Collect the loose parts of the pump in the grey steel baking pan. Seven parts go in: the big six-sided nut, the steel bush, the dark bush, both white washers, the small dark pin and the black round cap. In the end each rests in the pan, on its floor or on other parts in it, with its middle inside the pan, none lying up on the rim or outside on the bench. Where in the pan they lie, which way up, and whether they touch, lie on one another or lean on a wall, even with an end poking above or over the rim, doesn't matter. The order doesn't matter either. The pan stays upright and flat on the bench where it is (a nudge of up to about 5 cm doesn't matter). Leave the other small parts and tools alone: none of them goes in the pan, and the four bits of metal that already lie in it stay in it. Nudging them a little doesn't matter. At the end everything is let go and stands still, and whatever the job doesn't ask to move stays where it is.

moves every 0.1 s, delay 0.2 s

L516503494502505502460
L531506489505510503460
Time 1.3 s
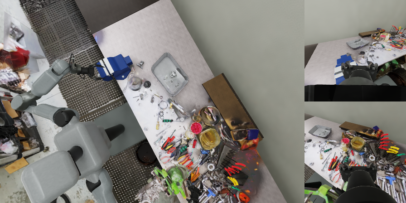C585 R588769134531583546583499445090e475684087 L417773329580559505508499400090e294737268

L549510480507516503464e515477550
L558512477509520503483e523473562
L562515472508522505493
L562515475508521504500
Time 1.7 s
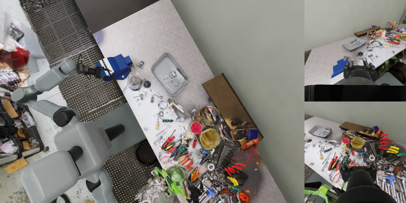C585 R588769134531583546583499445090e475684087 L435776323578562496487509401045e301732284

L563514477507521504500
L562515477505520506500
L562516479505518508500
L562518480506517510500
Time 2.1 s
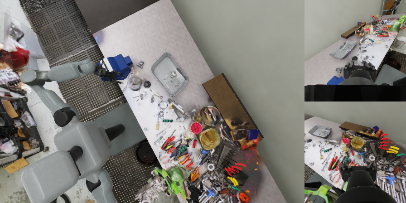C585 R588769134531583546583499445090e475684087 L461781312570568479457517411043e323725310

L561520481506516512500
L561522482507515513500
L561525484508513515500
L560527484509512517500
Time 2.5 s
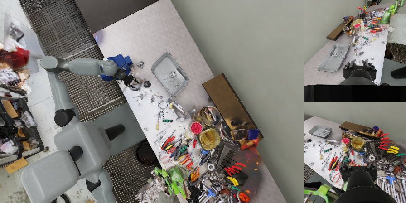C585 R588769134531583546583499445090e475684087 L485788303552580471435516426043e360718327

L559530486509510518500
L559532488510507519500
L557537490510507517500e608488457
L555540489509509515500e601497444
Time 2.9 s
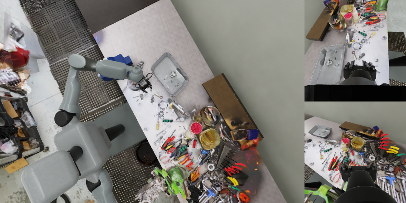C585 R588769134531583546583499445090e475684087 L509800294525594476421505439043e403713324

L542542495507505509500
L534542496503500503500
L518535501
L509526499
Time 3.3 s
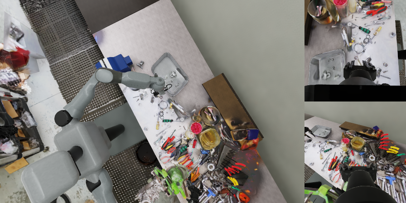C585 R588769134531583546583499445090e475684087 L527816288510598482415499447043e434714308

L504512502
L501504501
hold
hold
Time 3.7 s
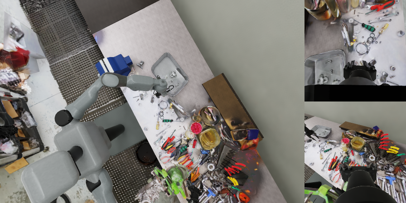C585 R588769134531583546583499445090e475684087 L529822288510598482416499446043e439720304

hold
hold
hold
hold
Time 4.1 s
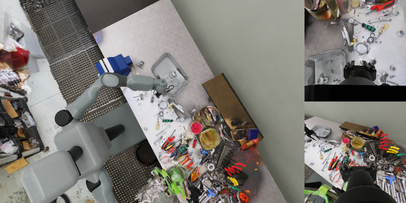C585 R588769134531583546583499445090e475684087 L529822288510598482416499446043e439720304

L499501511502505500500
L498501523504511500500
L498501522506518499500
L499500514508523499500
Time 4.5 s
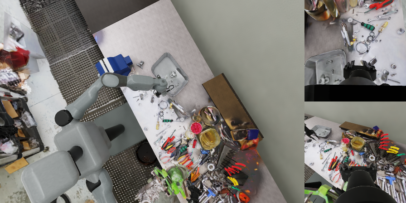C585 R588769134531583546583499445090e475684087 L529823292509598484411500454043e439719304

L499500506509526499500
L499500505509527499500
L498501506509527499500
L498501505509526499500
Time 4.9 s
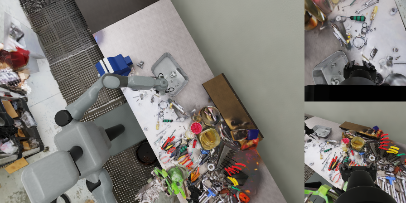C585 R588769134531583546583499445090e475684087 L529822297507600494401506489043e441716302

L498501505508526499500
L499501505508527500500e497497503
L498501506509527500500e496497504
L499501503508526499500
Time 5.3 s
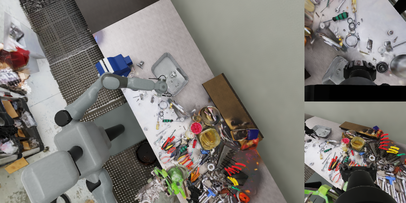C585 R588769134531583546583499445090e475684087 L529822301508600505404506528043e440712302

L498501503508527499500
L497501505508527499500
L497504506506521500500
L497505507505516500500
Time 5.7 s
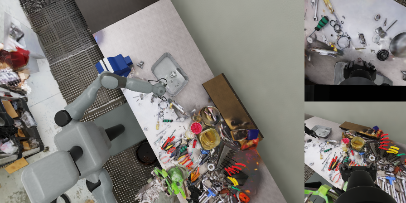C585 R588769134531583546583499445090e475684087 L529822304514598513423502563043e439710303

L498503504503508500500e496503505
L497501500e496504504
L499501497
L499502498
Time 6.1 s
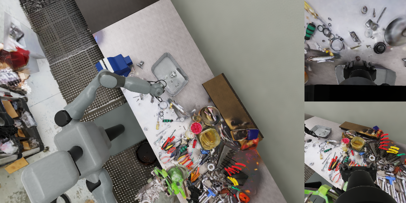C585 R588769134531583546583499445090e475684087 L529823306515598516432499573043e438709304

L499502498
L499501498
hold
hold
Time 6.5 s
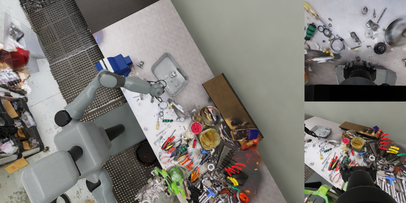C585 R588769134531583546583499445090e475684087 L528824306515598516432499573043e438710304

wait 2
L502508502
L503516504
L503519504
L503517504
L503513503
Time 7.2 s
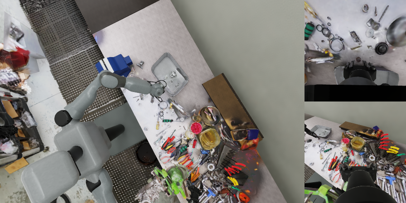C585 R588769134531583546583499445090e475684087 L529828307515598515432499573043e439712304

L502510503
L501507502e499510502
L501505502e498509503
L500504500
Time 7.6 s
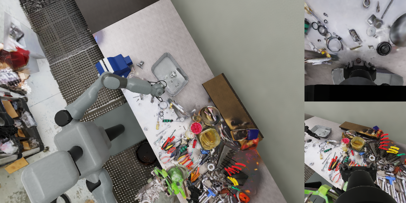C585 R588769134531583546583499445090e475684087 L530832307515598516432499574043e440716303

L499504500
L498504500500501500472
L498504500500501500472
L497504500500500501480
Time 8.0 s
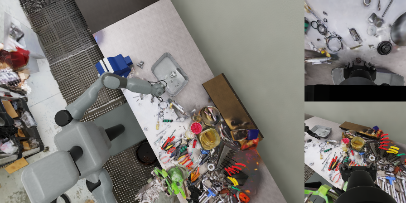C585 R588769134531583546583499445090e475684087 L531832307516597515432500574036e439717303

L497504500500500501486
L497503500500500501486
L497503500500500501486
L497503500
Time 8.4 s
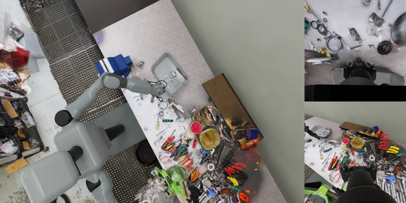C585 R588769134531583546583499445090e475684087 L531832308516598515432499574030e439717303

L497503500
L498503500
L498503500
L497503500
L497503500
L498503500
L498503500
L497503500
L497503500
L498503500
L498503500
L497503500
L494497498
L491490495
L493478494
L500467496499500498490
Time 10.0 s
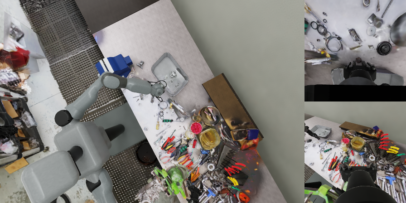C585 R588769134531583546583499445090e475684087 L528832307514598515432498573030e438716304

L504455499499497496490
L504449500499495496490
L507448513499494495490
L508451528499494494490
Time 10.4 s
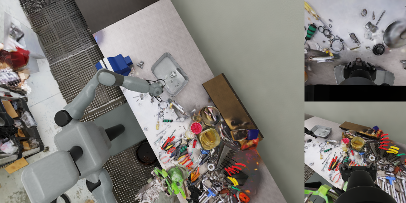C585 R588769134531583546583499445090e475684087 L526818306515598515429500571030e434709308

L507469548500493494490
L509483557500492494490
L509504558499491494490
L509517555499492495490
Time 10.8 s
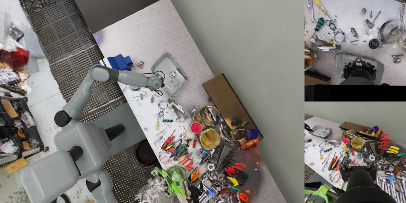C585 R588769134531583546583499445090e475684087 L529806321521597515424506564030e429705311

L506531536500493496490
L507537521500493496490
L507536506499496497490
L506530505500497497490
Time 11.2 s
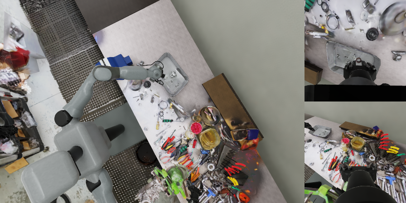C585 R588769134531583546583499445090e475684087 L531820336525596516418512555030e430714312

L506520505501498498490
L505516503
L505506503500500499514
L504500503500500499508
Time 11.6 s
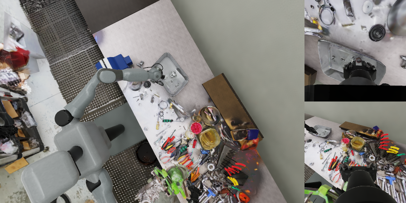C585 R588769134531583546583499445090e475684087 L532829337525595517417513554030e432720310

L504496503501500499506
L504497501
L504496500
L503496500
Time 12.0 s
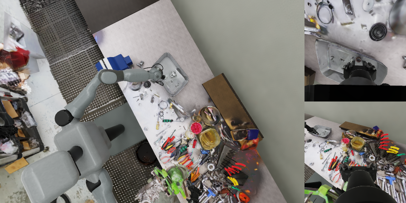C585 R588769134531583546583499445090e475684087 L532830338525595517417513554038e433721310

L503496501
L503496501
L503497501
L502497501
L501498500
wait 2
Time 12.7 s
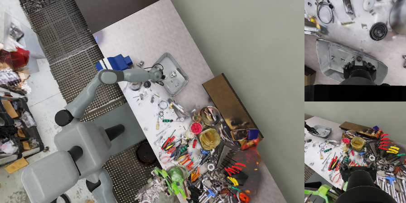C585 R588769134531583546583499445090e475684087 L533829338526595517417513554038e433721310

hold
L497478497499501501517
L493456494499503502517
L485447481498508504512
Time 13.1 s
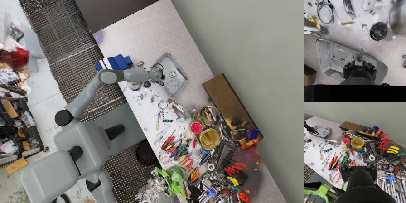C585 R588769134531583546583499445090e475684087 L532828337525595516417512554042e431718311

L473456465497512507500
L463477451497513508500
L459491446497513508500
L455502443496514509500
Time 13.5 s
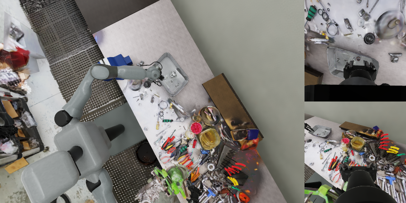C585 R588769134531583546583499445090e475684087 L523810327520597511424508564054e424707315

L455502444497514509500
L455504445497513509500
L455506445497513509500
L463522458497512508500
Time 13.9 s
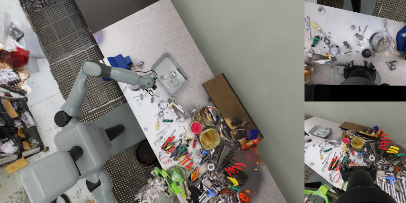C585 R588769134531583546583499445090e475684087 L505810306509599504436502577054e418701318

L472535468498510507500
L482536484499505505500
L492526491
L498512500
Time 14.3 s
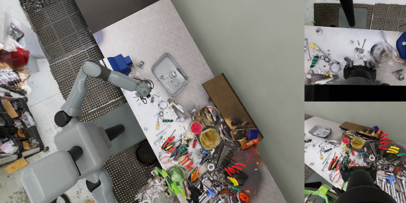C585 R588769134531583546583499445090e475684087 L494821292500600501447499585054e418702318

L499505500
hold
hold
L500508500
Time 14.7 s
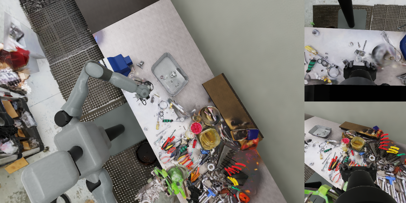C585 R588769134531583546583499445090e475684087 L493824292500600501446499584054e419705318

L501516500
L499519500
L499517500
L499513500
L499510500
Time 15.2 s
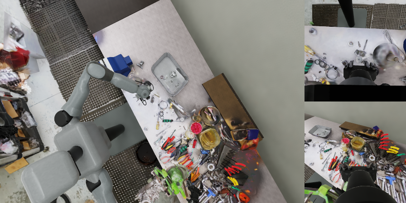C585 R588769134531583546583499445090e475684087 L494830292500600501446499584054e421708317

L500508501
L500507501
L500505501500500500476
L499505500500500500476
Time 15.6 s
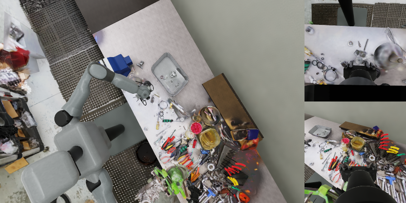C585 R588769134531583546583499445090e475684087 L494832292500600501446499584054e422709317

L497502499500500501482
L496502499500500501491e503495498
L496500499500500501491e502494498
L497498500500500501491
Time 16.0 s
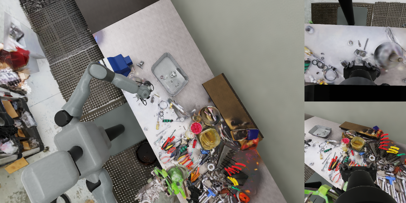C585 R588769134531583546583499445090e475684087 L494832292501600501446499584040e422709317

L498498499
hold
hold
hold
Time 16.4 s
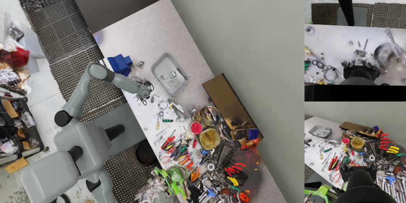C585 R588769134531583546583499445090e475684087 L494832292500600501446499584040e422707317

L499484500
L499469500
L503452503501498497490
L504444504502496495490
L514455521502494494490
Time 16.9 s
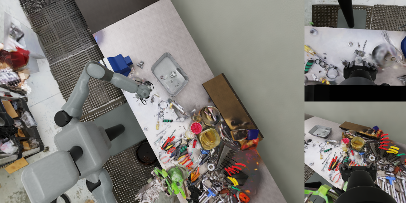C585 R588769134531583546583499445090e475684087 L493818293501600502444499583040e418702317

L524471538502493494490
L528488553503492494490
L531495556503492493490
L529500556503491493490
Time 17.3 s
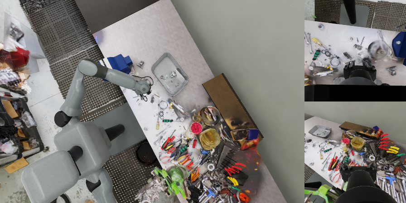C585 R588769134531583546583499445090e475684087 L501808305508600505438501579040e415697318

L529500557503491493490
L530499557503491493490
L530499557503491494490
L529508554503492494490
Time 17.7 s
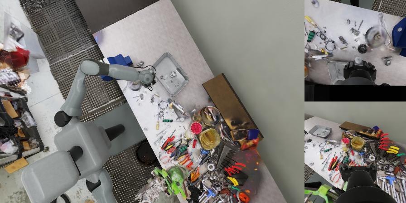C585 R588769134531583546583499445090e475684087 L513808327517598511430504571040e417702318

L528516552504492493490
L518534535503492494490
L511546519502493496490
L504543506501497499490
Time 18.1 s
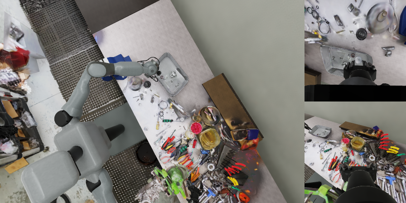C585 R588769134531583546583499445090e475684087 L524814346525595518423508564040e423709316

L502531504
L501514505500500499514
L500506503500500500513
L499501503500499500510
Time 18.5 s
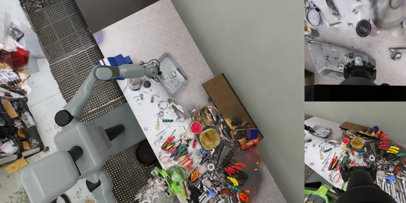C585 R588769134531583546583499445090e475684087 L525828347525595518422509562042e427717315

hold
hold
hold
L496481498500501501465
